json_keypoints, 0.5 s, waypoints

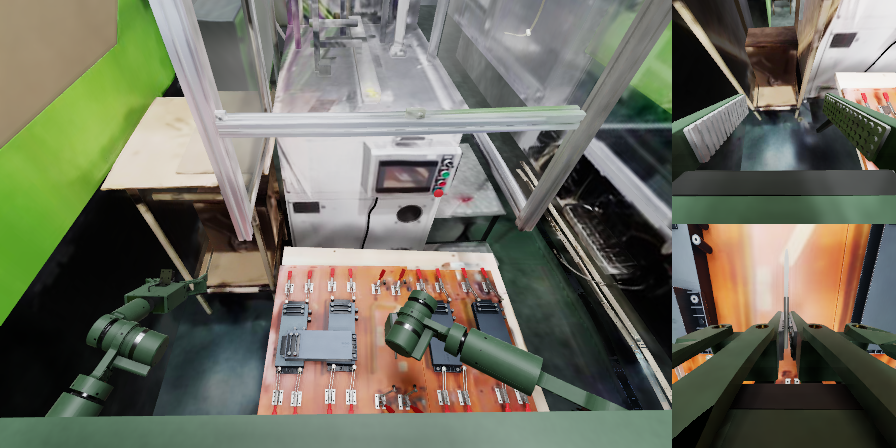R 459 -172 67, 13 0 -99, -2 -100 0, 5. L 604 413 202, 74 0 -67, -2 -100 -1, 85. Base. Camera 113 4 984, 66 -1 -75, -1 -100 0
{"right": {"points": [442.5, -171.5, 185.9, 458.8, -159.2, 67.0, 458.4, -184.2, 67.0]}, "left": {"points": [514.8, 413.5, 282.0, 603.3, 360.5, 201.1, 605.1, 465.7, 202.7]}, "base": [0.0, 0.0, 0.000]}

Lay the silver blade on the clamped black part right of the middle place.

{"right": {"points": [457.1, -251.2, 191.7, 476.1, -240.8, 73.3, 475.4, -260.8, 73.1]}, "left": {"points": [514.7, 413.6, 281.9, 603.2, 360.7, 201.1, 605.0, 465.9, 202.6]}, "base": [-0.1, 0.0, 0.000]}
